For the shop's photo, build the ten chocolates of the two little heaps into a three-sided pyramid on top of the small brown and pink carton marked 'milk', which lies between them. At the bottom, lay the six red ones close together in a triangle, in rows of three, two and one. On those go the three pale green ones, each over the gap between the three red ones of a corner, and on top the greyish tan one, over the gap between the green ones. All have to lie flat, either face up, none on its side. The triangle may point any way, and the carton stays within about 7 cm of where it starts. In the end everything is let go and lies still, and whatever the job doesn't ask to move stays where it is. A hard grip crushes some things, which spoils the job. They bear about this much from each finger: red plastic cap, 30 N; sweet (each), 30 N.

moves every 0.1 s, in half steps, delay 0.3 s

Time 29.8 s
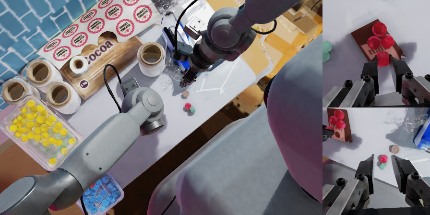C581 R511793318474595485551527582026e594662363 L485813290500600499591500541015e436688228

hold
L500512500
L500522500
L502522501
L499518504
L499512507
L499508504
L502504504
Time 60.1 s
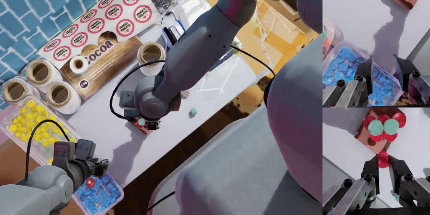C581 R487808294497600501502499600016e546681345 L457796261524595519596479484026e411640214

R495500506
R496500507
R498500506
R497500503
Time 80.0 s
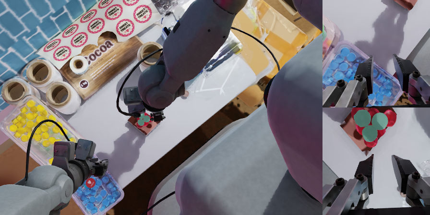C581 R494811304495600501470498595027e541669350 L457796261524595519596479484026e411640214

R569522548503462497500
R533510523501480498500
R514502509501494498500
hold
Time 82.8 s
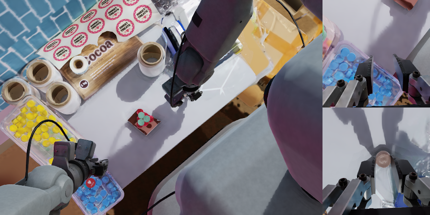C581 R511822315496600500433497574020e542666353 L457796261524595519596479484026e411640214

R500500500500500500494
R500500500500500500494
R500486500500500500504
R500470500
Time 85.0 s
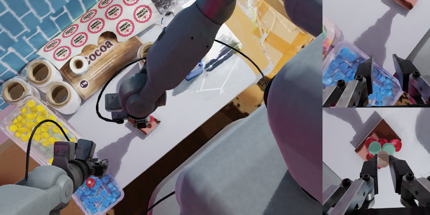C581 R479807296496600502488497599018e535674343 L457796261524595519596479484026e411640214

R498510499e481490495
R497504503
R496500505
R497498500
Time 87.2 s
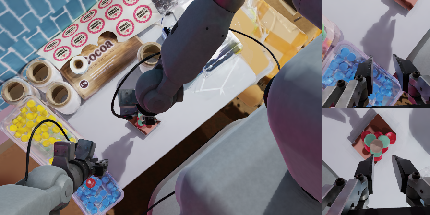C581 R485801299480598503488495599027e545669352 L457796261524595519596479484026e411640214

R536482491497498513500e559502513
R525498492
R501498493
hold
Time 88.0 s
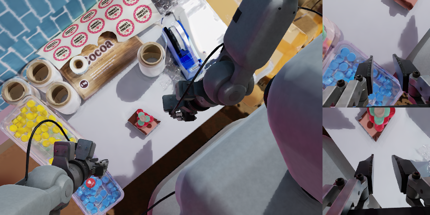C581 R500794298462593498488497599027e565666361 L457796261524595519596479484026e411640214

hold
hold
hold
hold
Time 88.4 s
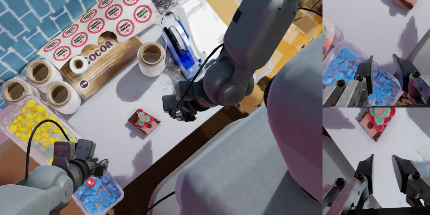C581 R500794298462593498488497599027e565666361 L457796261524595519596479484026e411640214

hold
hold
hold
hold
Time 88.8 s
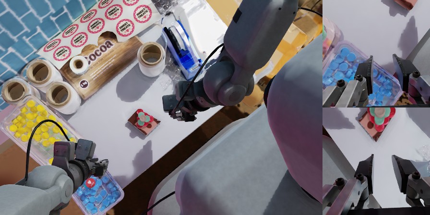C581 R500794298462593498488497599027e565666361 L457796261524595519596479484026e411640214

done
